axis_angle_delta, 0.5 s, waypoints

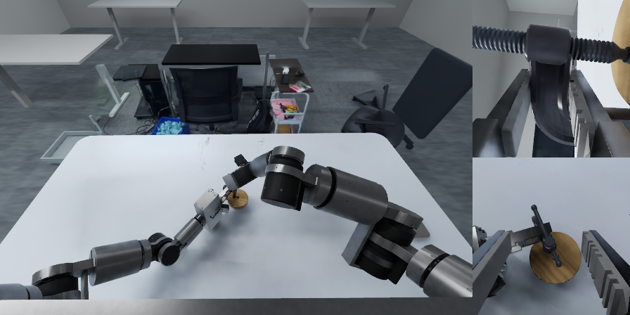R 488 -10 207, 47 33 -82, 57 -82 0, 40. L 509 18 98, 80 -60 0, -4 -4 -100, 19. Base. Camera 81 -3 735, 68 -1 -74, -1 -100 0

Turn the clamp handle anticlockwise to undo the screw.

right position: 1.4 0.0 -1.4; rotation: -0.01 -0.44 -0.90 0.3; gripper: 0.0
left position: 0.1 -0.1 0.3; rotation: -0.92 -0.26 0.29 0.2; gripper: 0.0
base: 0.0 0.0 0.0
